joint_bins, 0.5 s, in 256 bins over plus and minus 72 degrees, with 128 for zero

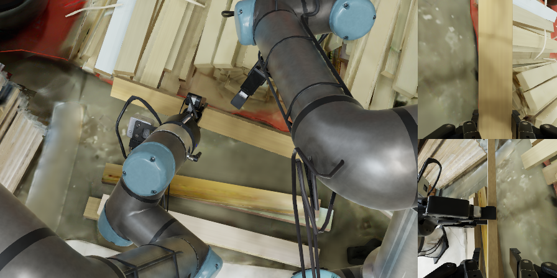R joints -96 -104 -106 -91 129 -242, 418 -183 175, -34 67 -66, 57 -42 -71, 42. L joints 34 -85 148 -195 -76 76, 424 -98 137, 57 -42 -71, 57 -43 70, 43. Camera -106 28 1263, 39 -11 -92, -27 -96 0

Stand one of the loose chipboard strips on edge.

131 129 120 139 130 133 5 128 128 128 128 128 128 8
